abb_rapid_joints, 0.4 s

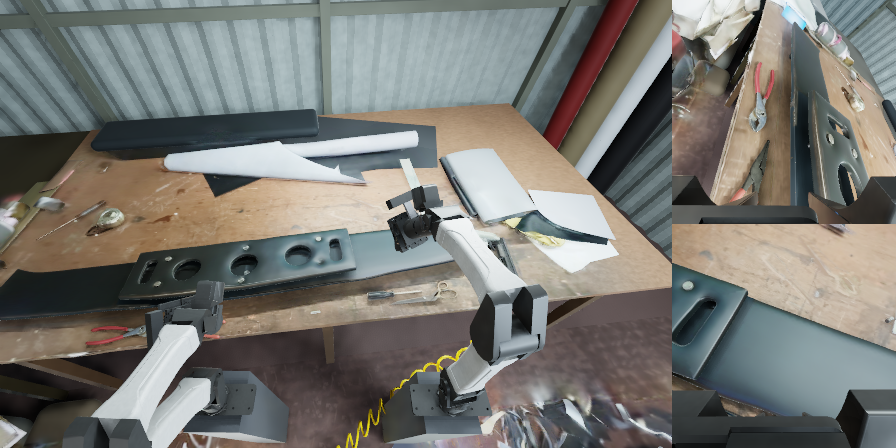R joints 11 95 84 -47 -11 -16, 380 -212 169, 48 28 -83, 50 -87 0, 38. L joints -2 53 26 -41 -60 -107, 196 423 100, 22 86 -47, 80 12 59, 52. Camera -110 -13 872, 63 1 -77, 0 -100 0
T_ROB_R: MoveAbsJ [11.0,95.3,84.4,-47.0,-10.6,-16.0], vmax, fine, tool0;
T_ROB_R: g_MoveTo 38.4;
T_ROB_L: MoveAbsJ [-1.9,52.7,25.9,-41.1,-59.8,-106.7], vmax, fine, tool0;
T_ROB_L: g_MoveTo 52.4;

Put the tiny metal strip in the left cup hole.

T_ROB_R: g_MoveTo 40.5;
T_ROB_L: MoveAbsJ [-9.4,45.6,34.7,-35.3,-39.0,-72.7], vmax, fine, tool0;
T_ROB_L: g_MoveTo 30.4;
